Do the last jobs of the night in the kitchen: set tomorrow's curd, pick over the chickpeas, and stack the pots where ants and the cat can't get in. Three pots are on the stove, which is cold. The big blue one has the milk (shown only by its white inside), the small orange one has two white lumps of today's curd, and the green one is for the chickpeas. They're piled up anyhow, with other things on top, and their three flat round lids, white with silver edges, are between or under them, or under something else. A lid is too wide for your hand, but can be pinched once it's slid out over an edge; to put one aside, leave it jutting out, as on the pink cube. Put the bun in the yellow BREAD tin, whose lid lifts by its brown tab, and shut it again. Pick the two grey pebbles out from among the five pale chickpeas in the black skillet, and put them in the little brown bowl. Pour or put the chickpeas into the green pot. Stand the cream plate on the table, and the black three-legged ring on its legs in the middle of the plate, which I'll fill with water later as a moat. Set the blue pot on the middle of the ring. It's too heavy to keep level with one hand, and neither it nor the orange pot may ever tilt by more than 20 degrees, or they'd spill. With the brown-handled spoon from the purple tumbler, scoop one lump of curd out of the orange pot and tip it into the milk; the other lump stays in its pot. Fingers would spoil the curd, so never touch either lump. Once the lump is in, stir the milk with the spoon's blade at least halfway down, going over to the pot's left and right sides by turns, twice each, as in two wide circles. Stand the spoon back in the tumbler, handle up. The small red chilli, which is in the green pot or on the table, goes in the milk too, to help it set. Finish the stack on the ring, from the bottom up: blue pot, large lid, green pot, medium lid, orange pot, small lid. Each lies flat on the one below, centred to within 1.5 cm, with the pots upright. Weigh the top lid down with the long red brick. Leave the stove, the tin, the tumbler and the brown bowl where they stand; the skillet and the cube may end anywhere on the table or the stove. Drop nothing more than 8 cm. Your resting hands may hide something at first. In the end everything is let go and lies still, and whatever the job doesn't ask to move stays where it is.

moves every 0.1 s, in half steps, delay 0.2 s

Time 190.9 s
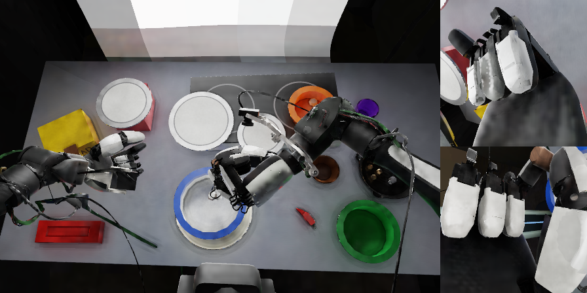C569 R490656300441578520544511589011 L446681324558516580491599487023

R478528455535498488492
R482528457537500486492
R484526459539500484492
R484522459539500484492
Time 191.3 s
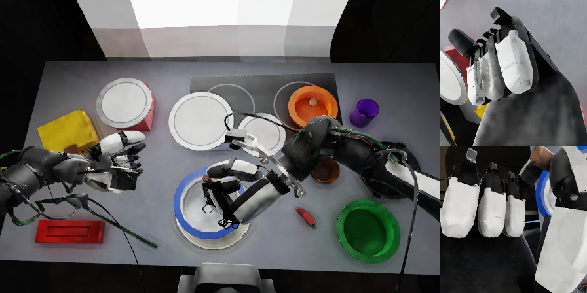C569 R486661293446577534543490590011 L446681324558516580491599487023

R482518457539500484492
R482518457539500484492
R480516457539498486492
R480520457539496486492
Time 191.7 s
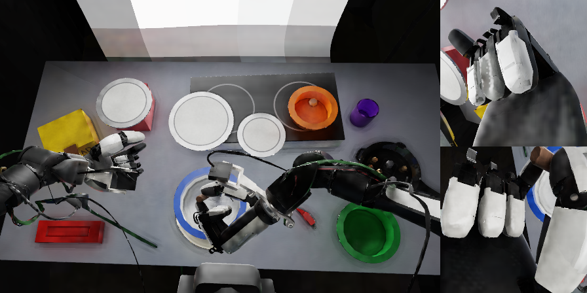C569 R483668284457571556539459582011 L446681324558516580491599487023

R480524457539496486492
R482520463532496490492
R480512465526494493492
R489506481514496497492
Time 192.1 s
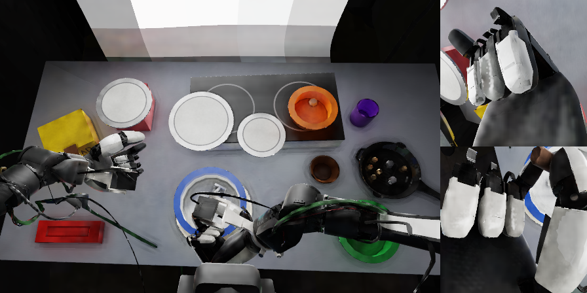C569 R480672278465559572534436569011 L446681324558516580491599487023

R491500488506494502492
R502492506494500504492
R509486520488500505492
R518482539478504507492
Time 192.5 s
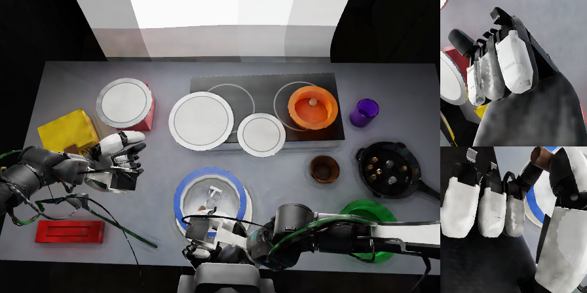C569 R478673275462556574531433567011 L446681324558516580491599487023

R523480553473506511492
R527484557467508514492
R527488555463506514492
R524492551463506512492
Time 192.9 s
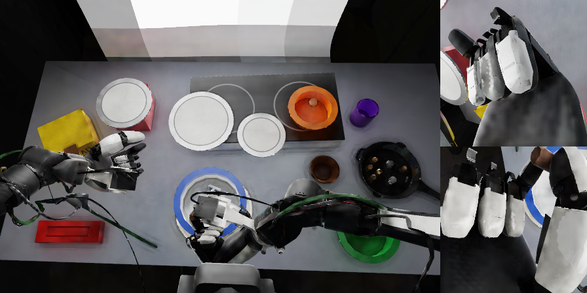C569 R481669281457564563536448577011 L446681324558516580491599487023

R522494549465504512492
R514498531478502509492
R511502523480502507492
R509502520480500507492
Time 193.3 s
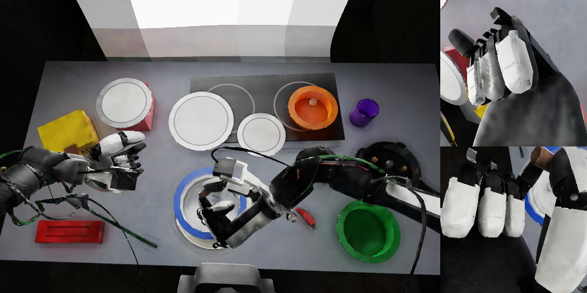C569 R485667291453572550542468585011 L446681324558516580491599487023

R509502522480500507492
R509502522486502505492
R505502512492500502492
R504502510492500502492
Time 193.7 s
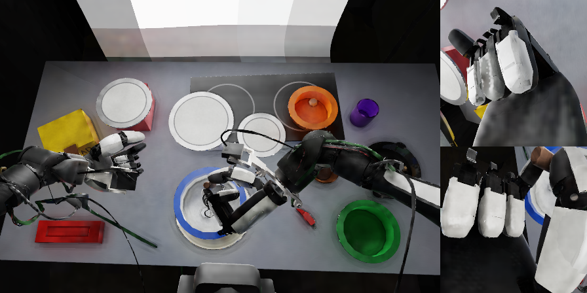C569 R487667294449575542543480588011 L446681324558516580491599487023

R505502512488500505492
R507502516488500505492
R507502516488500505492
R502500508492500502492
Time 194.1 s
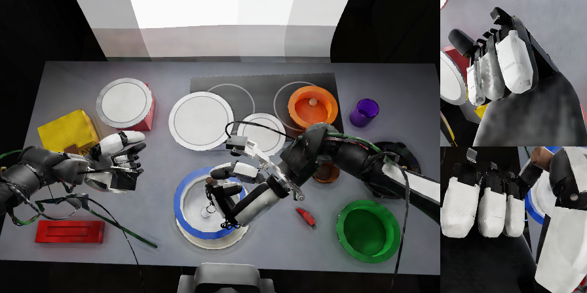C569 R488667296447576537543487589011 L446681324558516580491599487023

R500500502
hold
hold
hold
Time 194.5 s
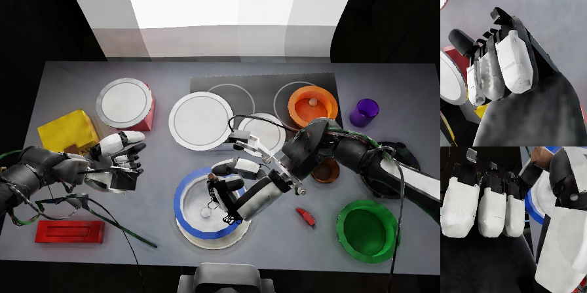C569 R488668297446577534543490590011 L446681324558516580491599487023

hold
R519502487
R539504472
R542504452
R533502444
R513498439
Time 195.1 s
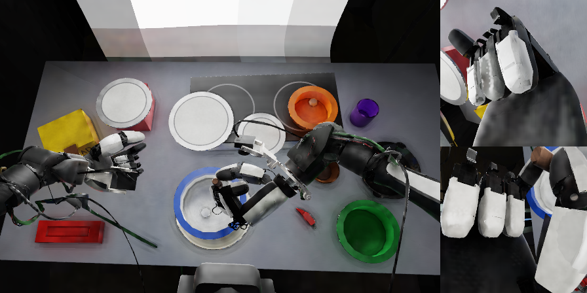C569 R493668292446577534542490590011 L446681324558516580491599487023

R499498438
R475498445
R458498454
R444500469
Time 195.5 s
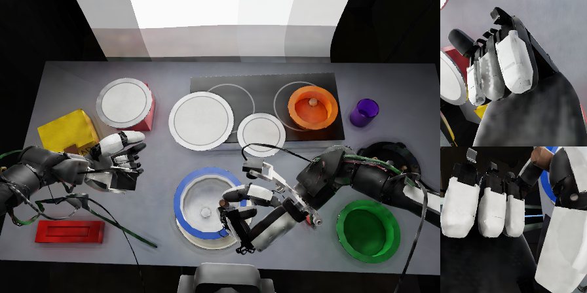C569 R493668281446577534543490590011 L446681324558516580491599487023

R437498479
R434496499
R435496513
R446498533
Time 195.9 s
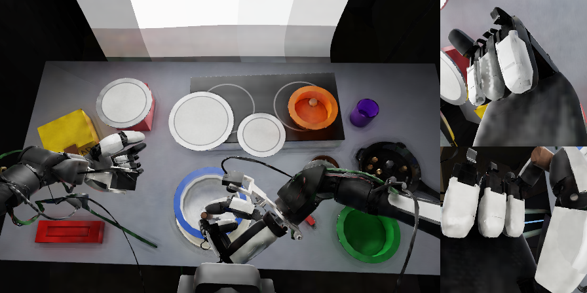C569 R482668277446577533543492590011 L446681324558516580491599487023

R454500548
R473500559
R485500563
R509500560
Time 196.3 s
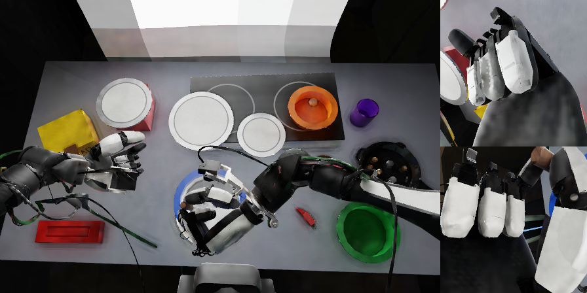C569 R474668284446577533543491590011 L446681324558516580491599487023

R525500555
R544500544
R556500535
R565500519
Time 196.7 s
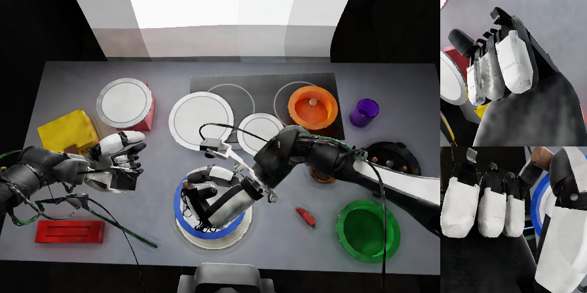C569 R477668295445577533542491590011 L446681324558516580491599487023

R569502509
R563502485
R556500467
R539498446
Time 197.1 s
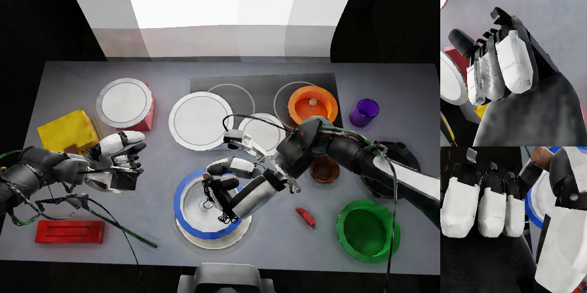C569 R487668297445577534542490590011 L446681324558516580491599487023

R529498441
R511498439
R499498438
R475498447
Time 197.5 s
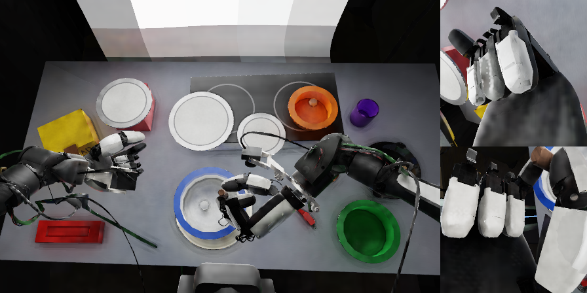C569 R494668286446577533542491590011 L446681324558516580491599487023

R460498454
R444500469
R437500479
R434498499
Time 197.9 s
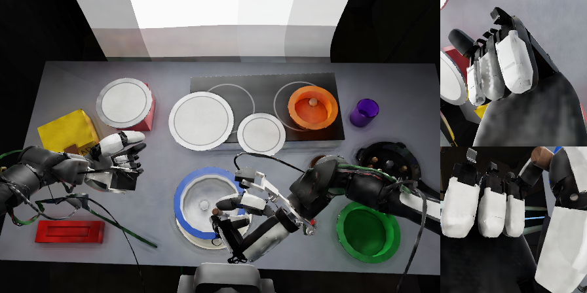C569 R489668279446577534544491590011 L446681324558516580491599487023

R435496513
R446498535
R454498550
R473500559
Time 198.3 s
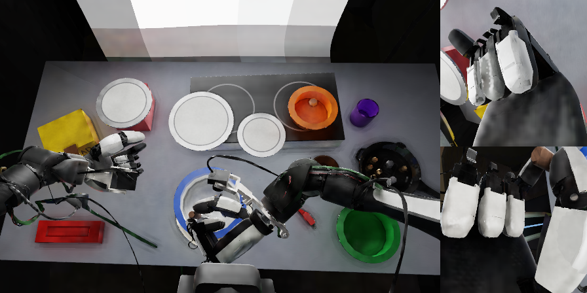C569 R477668280446577533543492590011 L446681324558516580491599487023

R485500561
R509500558
R527500555
R544500542
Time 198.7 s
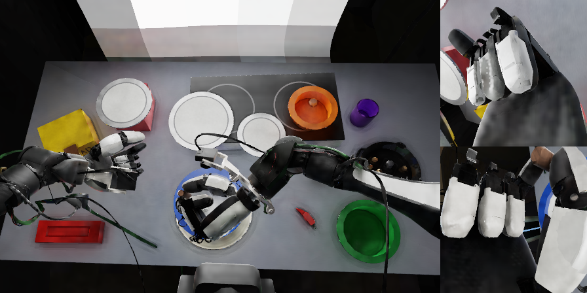C569 R474668291446577534543491590011 L446681324558516580491599487023

R556500535
R565500519
R569500509
R550482490494502502492
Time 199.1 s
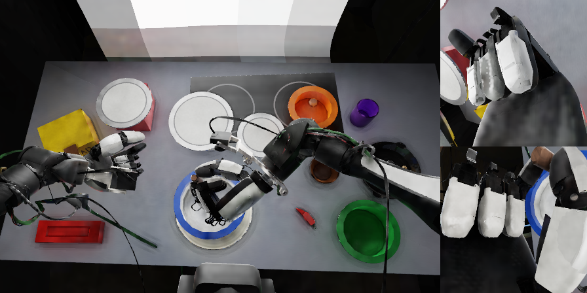C569 R483668297445577533542491590011 L446681324558516580491599487023

R529462477488502505492
R512450493477500511492
R503446520467500516492
R500458536469502514492
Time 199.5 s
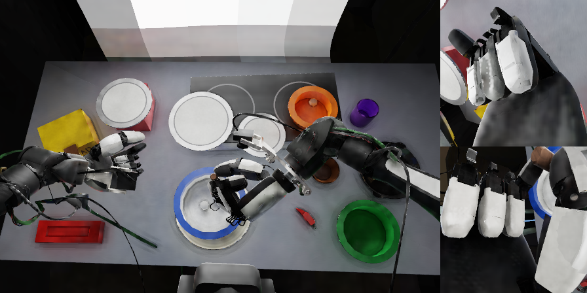C569 R490662294442578526542501591011 L446681324558516580491599487023

R498466532475500513492
R497482514486498509492
R496494504
hold
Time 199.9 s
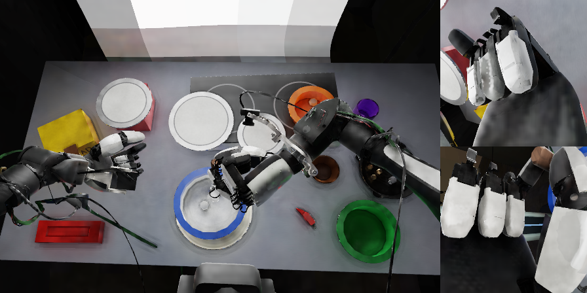C569 R490656301436576514543520588011 L446681324558516580491599487023

hold
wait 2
R525484511500510498492
R547468524502520498492
R576448540504530498492
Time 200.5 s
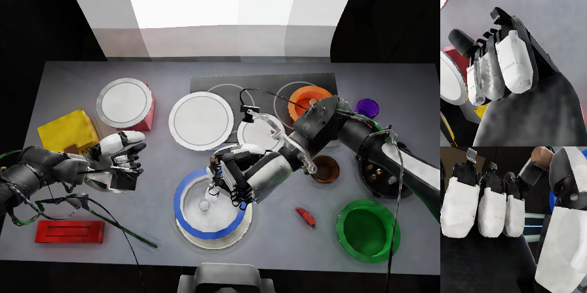C569 R490656301437576513543520588011 L446681324558516580491599487023

R595440551504536498492
R601436553504538498492
R601436553504538498492
R588446546504534500492
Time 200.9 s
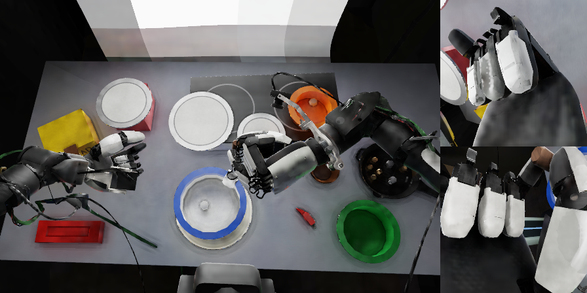C569 R503647307442577525558518579011 L446681324558516580491599487023

R576456538504530500492
R570464533502526498492
R543476520502516498492
R545480524504518500492
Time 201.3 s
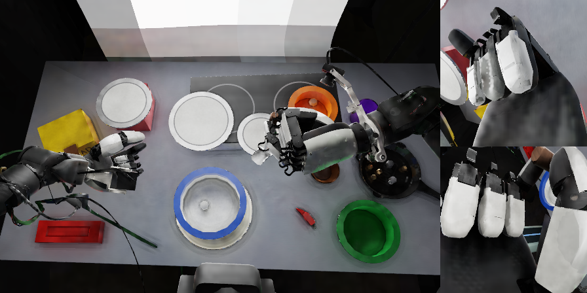C569 R520636316450578538575517564011 L446681324558516580491599487024

R558482531504522498492
R570480537502528498492
R549484526502520500492
R549492526502520500492
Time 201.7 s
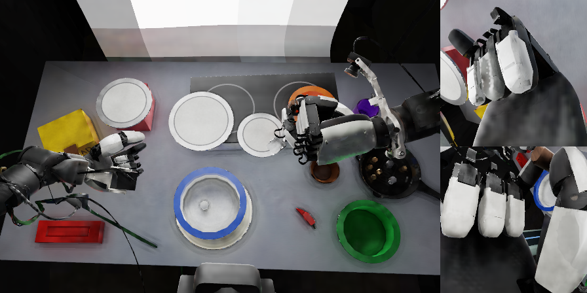C569 R527634320455578543581515556011 L446681324558516580491599487024

R560498531502524498492
R572498537502528498492
R553498525502520500492
R551506524502518500492
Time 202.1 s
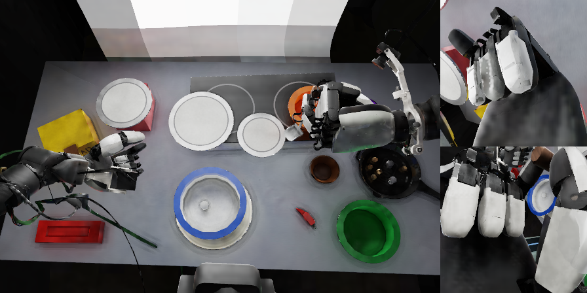C569 R539632326464578551589514543011 L446681324558516580491599487024

R557514529500522498492
R570520537500528498492
R551512526500520498492
R549520522498518498492
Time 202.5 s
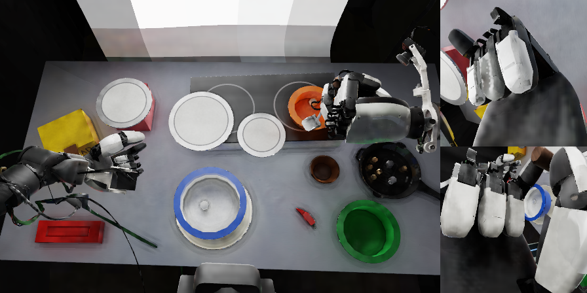C569 R549634331472578556594512530011 L446681324558516580491599487024

R553526525502520500492
R566536531500526498492
R547526520496518498492
R545526520498518498492
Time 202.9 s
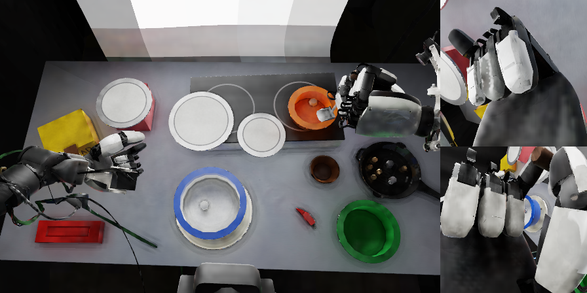C569 R558639336480577560598511518011 L446681324558516580491599487024

R549532524500520500492
R559546527498522498492
R561548527498524498492
R557548527496524498492
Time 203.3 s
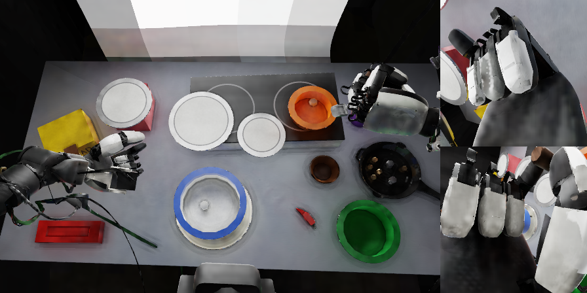C569 R568644340488577563599510506011 L446681324558516580491599487024

R555548527496522498492
R535530518498514500492
R537532518498514500492
R545536524500518500492
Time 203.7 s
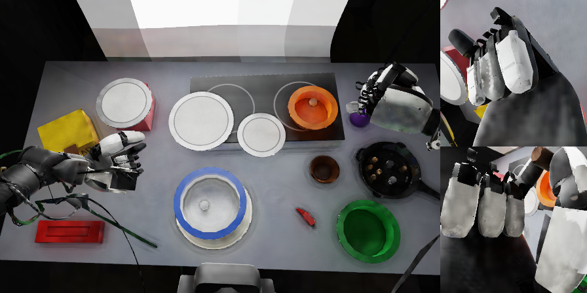C569 R577651345497577563599509493011 L446681324558516580491599487024

R557546527498522498492
R549540524500518498492
R539534520500514498492
R521520513500508500492
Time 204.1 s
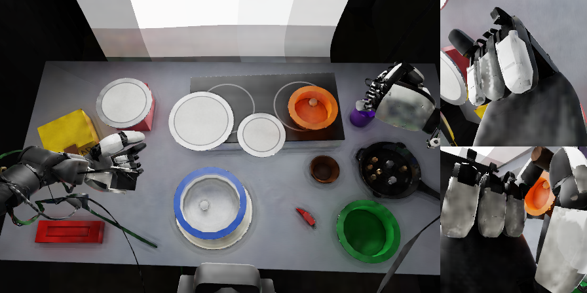C569 R587658350506577564598509480011 L446681324558516580491599487024

R516514509
R518514509
R516520507
R506524504
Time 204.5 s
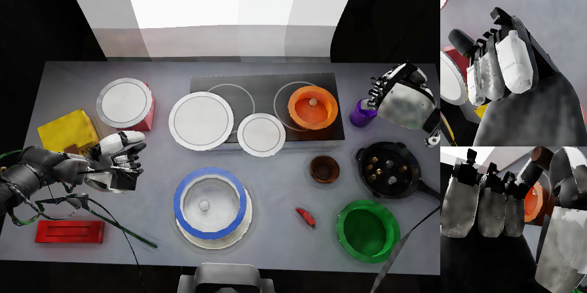C569 R591661351508577563597509477011 L446681324558516580491599487024

R500524500
R500516500
R502512502
R502510502
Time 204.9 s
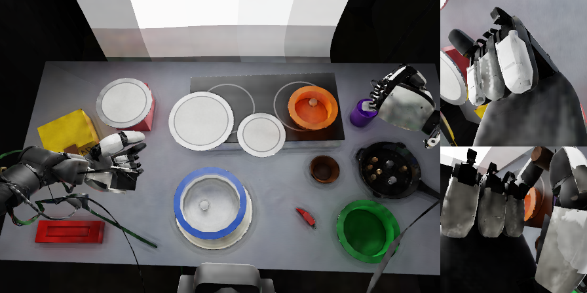C569 R592666352508577563597509477011 L446681324558516580491599487024

R502512502
R502514500
R502512500
R500508500
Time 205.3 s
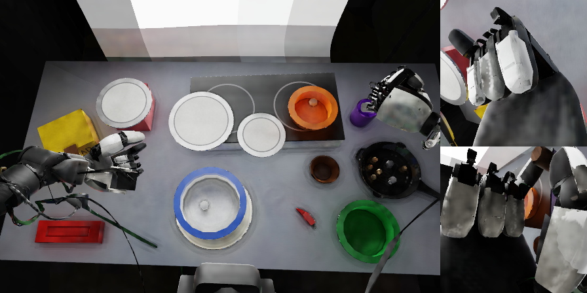C569 R592668352508577563597509477011 L446681324558516580491599487024

hold
hold
hold
R502496502
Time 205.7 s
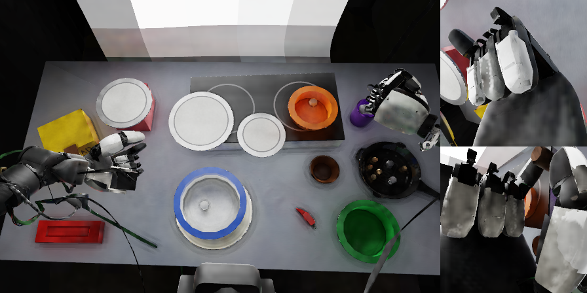C569 R592669352508577563597509477011 L446681324558516580491599487024

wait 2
R500522500
R500544500
R498558498
R496562496
R496548496
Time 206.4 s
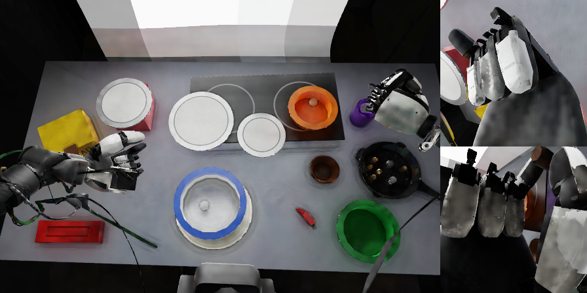C569 R593674353509576564597508477011 L446681324558516580491599487024

R496536498
R496518498498500500535
R498508500500500500535
R500502500500500500527
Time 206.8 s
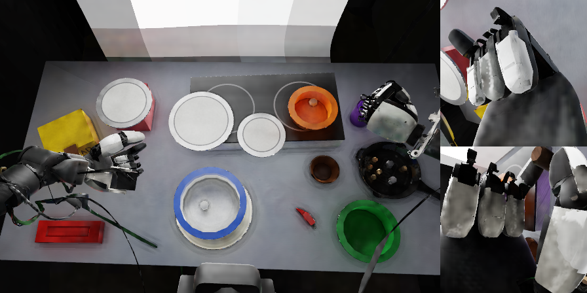C569 R592682352508577563597508477013 L446681324558516580491599487024

R500502500500500500516
R500500500498500500510
R500500500498500500507
R500500500500500500506
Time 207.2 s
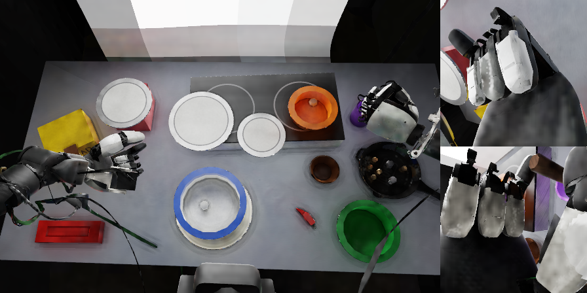C569 R592681352508577563597508477034 L446681324558516580491599487024

R500502500500500500505
R500502500500500500505
R497480486500500500505
R497458474
R498442468
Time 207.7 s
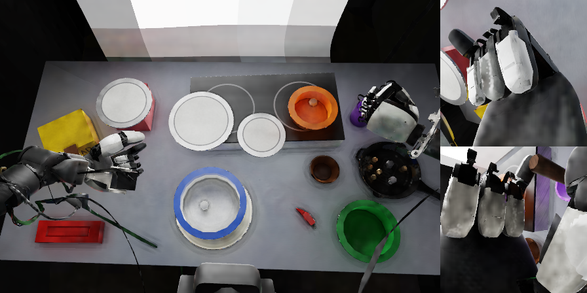C569 R592681352508577563597509477036 L446681324558516580491599487024

R503436470
R492466464494494496500
R480496459486486495500
R468516450480478491500
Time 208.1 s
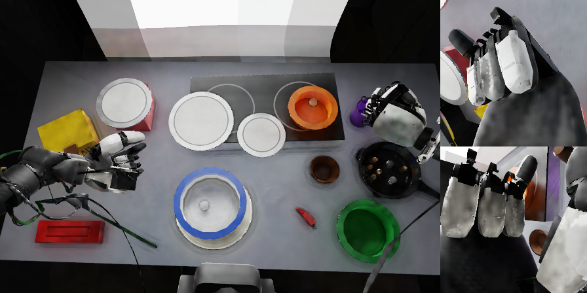C569 R591672346508577563597508478037 L446681324558516580491599487024

R459526442478472491500
R472516459484480495500
R472516461484480495500
R466518454482476491500
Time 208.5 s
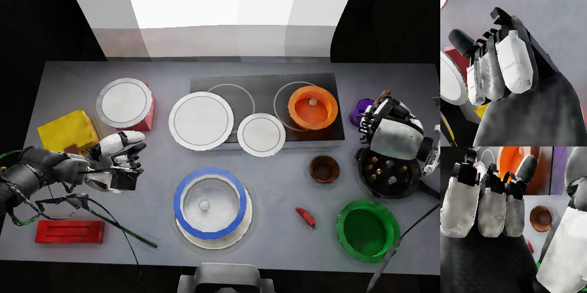C569 R585676336504585552600501491037 L446681324558516580491599487024

R472514461486480493500
R470514459486480495496
R464520452480478493500
R470514461486482493500
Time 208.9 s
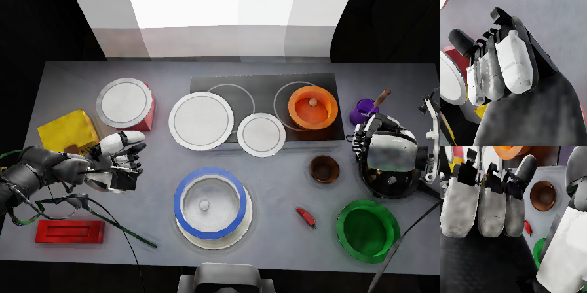C569 R580680328501591542600496505037 L446681324558516580491599487024

R470514461486480493500
R466520452480476493500
R470514463486480495500
R468516460486478495500
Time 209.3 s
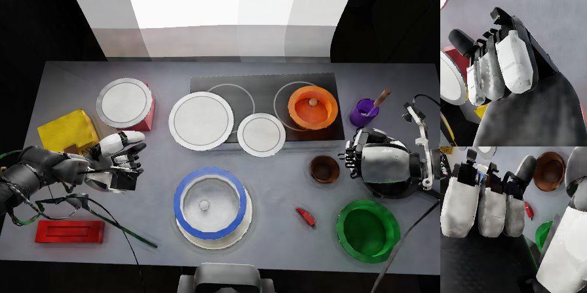C569 R573684319501596528597493521037 L446681324558516580491599487024

R462522450482474493500
R468518462486480495500
R464518460484478495500
R462522450480474493500
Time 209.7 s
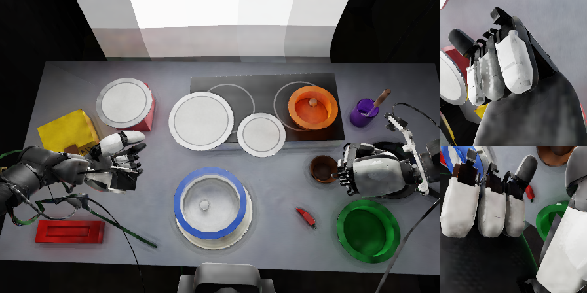C569 R568687310503598517593491536037 L446681324558516580491599487024

R466516462486478497500
R462518458484478497500
R460524450480476493500
R464518460486480497500
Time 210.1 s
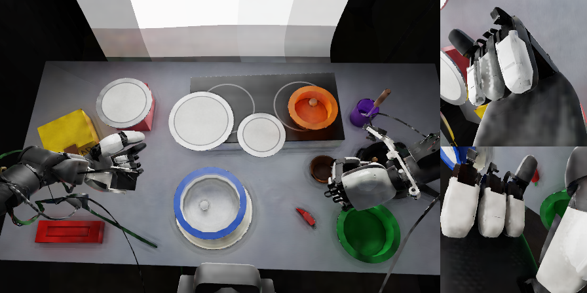C569 R562691303506600505587492548037 L446681324558516580491599487024

R464516464486480499500
R470516463484482495500
R472516467488482497500
R473514471490484498500
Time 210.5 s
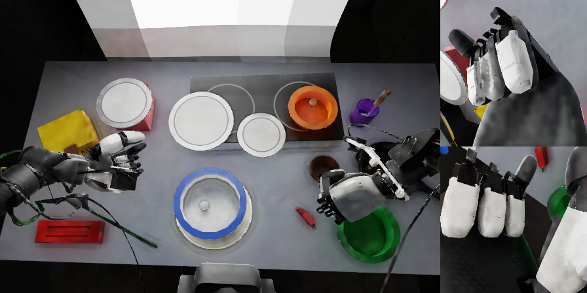C569 R557694296509600496581495558037 L446681324558516580491599487024

R483508481492490498500
R485506485494492500500
R487506487494494498500
R487506485494492498500
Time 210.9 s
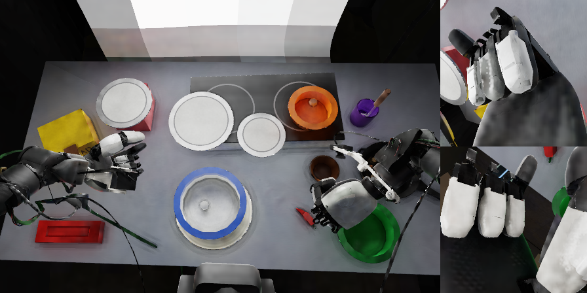C569 R553696291511599490576498565037 L446681324558516580491599487024

R485506487496492500500
R487506485494492500500
R487506485494494498500
R487504489496494498500
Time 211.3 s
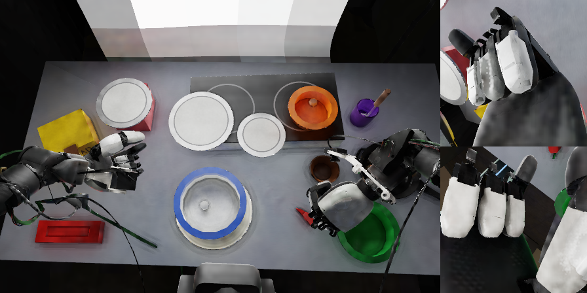C569 R552698289513598487573499568037 L446681324558516580491599487024

R492502494
R496502496
hold
hold
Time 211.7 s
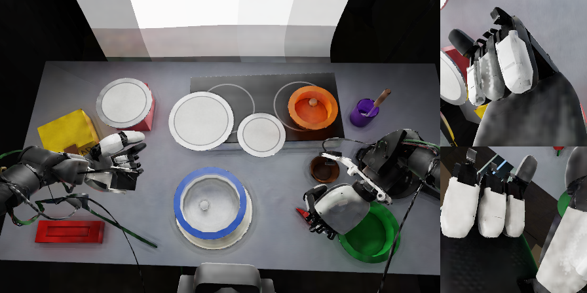C569 R551698287515598486571500570037 L446681324558516580491599487024

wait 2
R485524489
R475542481
R477538481
R481534485
R486532491
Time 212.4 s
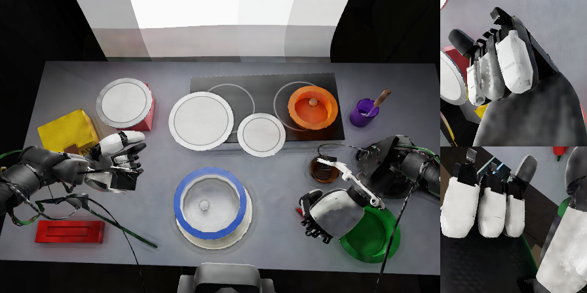C569 R548704285515598486570499571037 L446681324558516580491599487024

R490532492
R492524494
R496520498
R500518500
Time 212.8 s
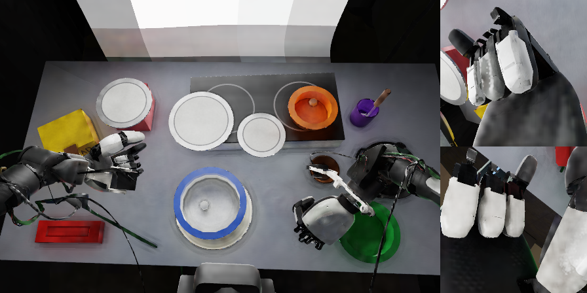C569 R545709283515598485570500571037 L446681324558516580491599487024

R502518502
R500516502
R500516502
R500518502
